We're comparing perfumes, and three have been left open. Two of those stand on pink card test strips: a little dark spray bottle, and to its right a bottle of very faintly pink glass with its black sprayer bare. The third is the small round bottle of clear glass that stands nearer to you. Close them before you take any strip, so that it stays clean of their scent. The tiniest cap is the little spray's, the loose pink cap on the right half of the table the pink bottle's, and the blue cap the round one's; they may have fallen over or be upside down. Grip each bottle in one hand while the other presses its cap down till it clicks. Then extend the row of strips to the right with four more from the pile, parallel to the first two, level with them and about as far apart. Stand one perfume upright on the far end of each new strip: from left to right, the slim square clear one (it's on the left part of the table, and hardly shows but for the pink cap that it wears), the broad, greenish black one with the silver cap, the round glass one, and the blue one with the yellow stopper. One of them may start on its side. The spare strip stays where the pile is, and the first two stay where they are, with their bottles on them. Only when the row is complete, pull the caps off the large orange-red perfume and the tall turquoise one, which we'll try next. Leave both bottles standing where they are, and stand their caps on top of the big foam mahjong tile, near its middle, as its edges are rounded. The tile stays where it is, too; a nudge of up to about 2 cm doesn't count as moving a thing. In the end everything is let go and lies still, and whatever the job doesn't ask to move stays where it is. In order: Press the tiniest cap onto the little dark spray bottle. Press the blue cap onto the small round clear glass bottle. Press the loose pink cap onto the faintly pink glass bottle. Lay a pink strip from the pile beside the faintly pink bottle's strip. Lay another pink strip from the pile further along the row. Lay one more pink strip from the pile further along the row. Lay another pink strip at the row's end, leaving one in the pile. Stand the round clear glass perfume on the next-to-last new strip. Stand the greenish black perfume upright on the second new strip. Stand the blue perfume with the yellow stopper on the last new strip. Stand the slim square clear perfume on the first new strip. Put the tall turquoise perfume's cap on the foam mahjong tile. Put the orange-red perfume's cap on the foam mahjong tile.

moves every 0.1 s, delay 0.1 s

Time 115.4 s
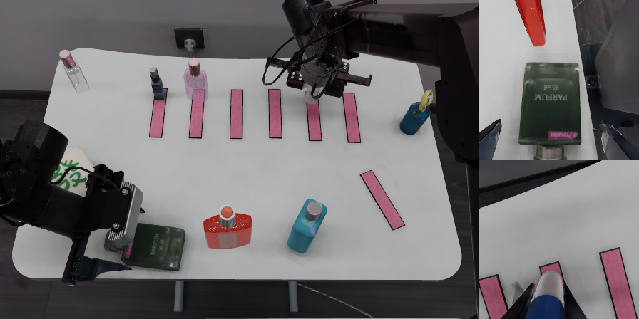C562 R536663371510592537596500473025 L463659297564576492488500401087

R500500500500500500490
hold
hold
hold
R501501499500500500516 L503507500500501500500
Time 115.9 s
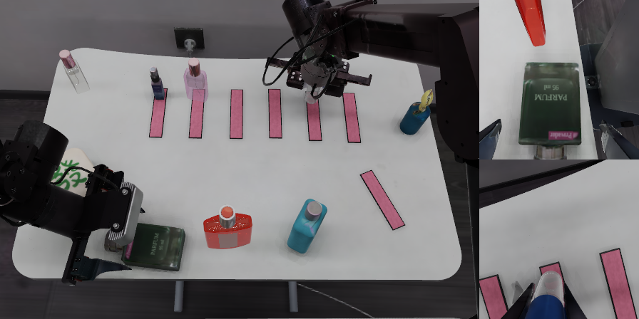C562 R536663371510592537596500473025 L463659297564576492488500401087

R500501499500500500516 L507513500
R501501499499500500512 L509517501
L510517503
R500495497 L508515504
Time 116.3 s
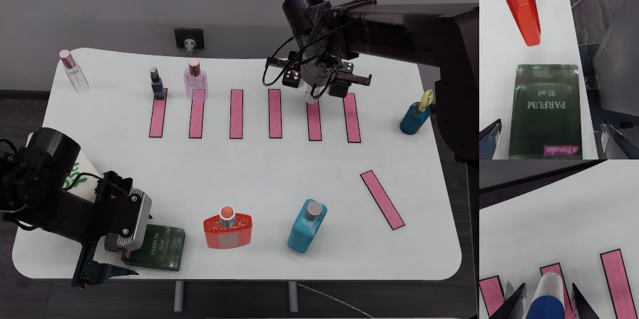C562 R536663371510592537596501473039 L465664296564576490487498401087

R499489496 L507513504
R499483495 L505510503
R497480497 L503507503
R497483497 L501504503
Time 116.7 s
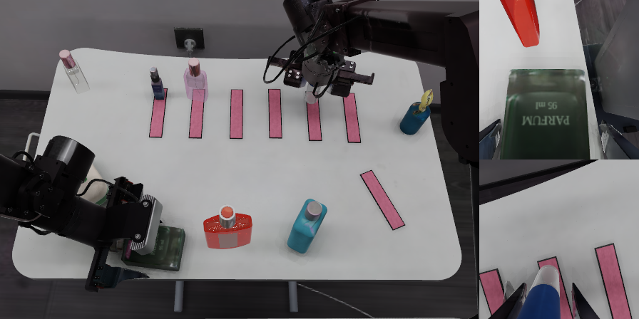C562 R536660369510593536596499473039 L469669296565576490487499401087

R498487497 L500504503
R499490498 L499503502
R499490499 L499502502
R499489498 L499501502
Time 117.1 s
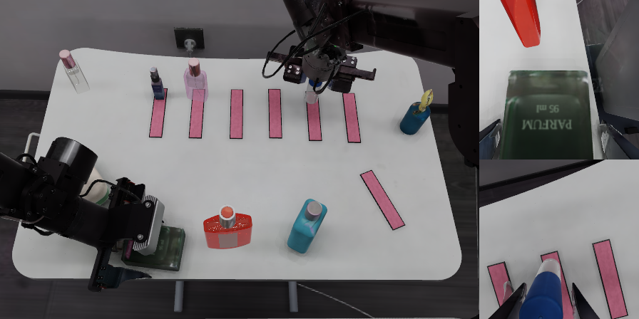C562 R536657368510593536596499473039 L469670296565575491487499401087

R499488498 L498501503
R498488498 L498501503
R499491499 L498501502
R499493500 L499501502502500500464
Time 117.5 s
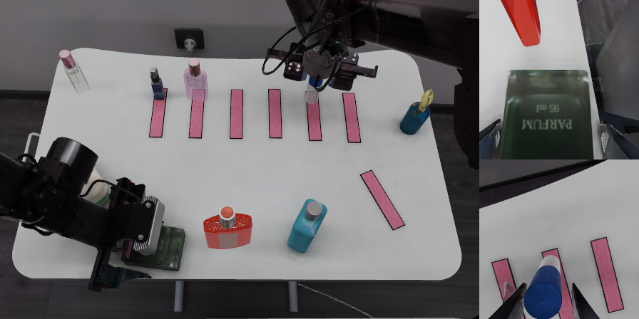C562 R535654368510593536596500473039 L469670296564576491487499401087

R499494500 L499500502501500500464
R500495500 L500500501501500500477
R500495501 L500500500500501500490
R500497501 L500500500500500500490
